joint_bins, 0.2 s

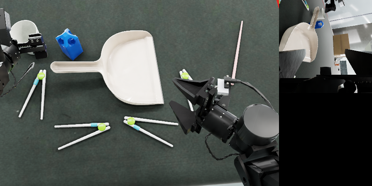R joints 10 107 45 50 -35 93, 447 -73 168, 69 70 -19, 27 0 96, 85. L joints 5 137 108 -13 0 1, 634 302 117, 75 5 -66, -7 100 0, 85. Camera 264 18 707, 33 -3 -94, -8 -100 0

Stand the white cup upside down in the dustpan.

128 128 128 128 128 128 255 128 128 127 128 128 128 255
